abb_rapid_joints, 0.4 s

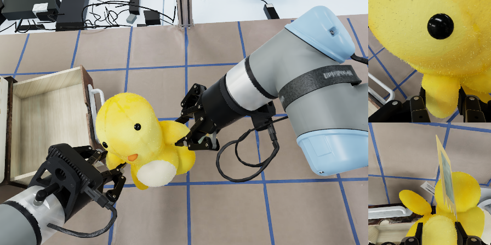R joints 102 -100 112 -107 -52 96, 364 4 323, -8 63 -77, -99 -12 0, 43. L joints -94 -45 -145 -38 74 35, 318 141 305, 62 -34 -71, -65 -73 -21, 39. Camera 175 -24 784, 42 3 -91, -2 -100 -5
T_ROB_R: MoveAbsJ [101.7,-99.7,111.9,-107.4,-52.0,96.1], vmax, fine, tool0;
T_ROB_R: g_MoveTo 42.7;
T_ROB_L: MoveAbsJ [-94.1,-44.6,-144.6,-37.8,73.8,34.9], vmax, fine, tool0;
T_ROB_L: g_MoveTo 39.1;

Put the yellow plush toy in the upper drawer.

T_ROB_R: MoveAbsJ [101.7,-99.7,111.9,-107.3,-52.0,96.1], vmax, fine, tool0;
T_ROB_R: g_MoveTo 82.6;
T_ROB_L: g_MoveTo 0.4;
